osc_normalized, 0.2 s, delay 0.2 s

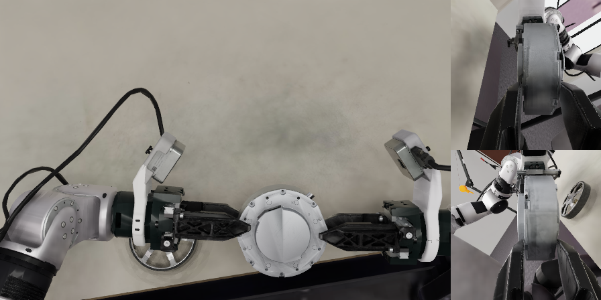R 233 -98 115, 12 99 -1, 55 -7 -83, 29. L 252 -5 120, -18 -98 -4, -56 7 82, 29. Camera 70 30 692, 43 -5 -90, -11 -99 0

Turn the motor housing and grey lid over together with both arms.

[0.011, -0.005, 0.002, -0.089, -0.200, 0.045, 1.00, 0.006, -0.004, 0.002, 0.015, -0.219, -0.045, 1.00]
